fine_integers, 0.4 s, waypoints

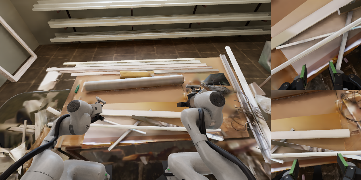R 346 -368 409, 49 0 -87, -2 -100 -2, 88. L 352 261 313, 31 -11 -95, -50 -87 -6, 54. Camera -111 -1 1145, 65 -3 -76, -7 -100 -2
34625,-36821,40946,-30318,415,-7844,8760,35180,26143,31260,29673,-8090,5154,5367

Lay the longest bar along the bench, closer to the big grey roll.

34625,-36821,40946,-30318,415,-7844,8760,36039,17432,23867,27247,-14329,2919,5426
